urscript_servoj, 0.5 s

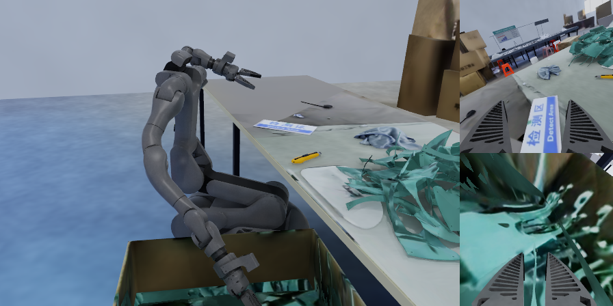R joints -96 -50 -3 -61 28 -10 2, 207 -711 -348, 66 -36 -66, -7 -90 43, 43. L joints 134 22 -145 -167 -127 71 -9, 14 330 245, 94 -1 -34, -11 -95 -29, 119. Base. Camera 319 -1765 619, -20 92 -34, 98 21 0
servoj([-1.6840, -0.8785, -0.0440, -1.0615, 0.4885, -0.1797, 0.0395]) # right
rq_move(164) # right
servoj([2.3408, 0.3821, -2.5267, -2.9170, -2.2236, 1.2416, -0.1566]) # left
rq_move(2) # left
set_base([0.000, 0.000, 0.0000])

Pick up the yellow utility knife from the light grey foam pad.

servoj([-1.9335, -0.9853, 0.1688, -1.3832, 0.6268, -0.3434, -0.0274]) # right
rq_move(159) # right
set_base([0.000, 0.000, 0.0004])
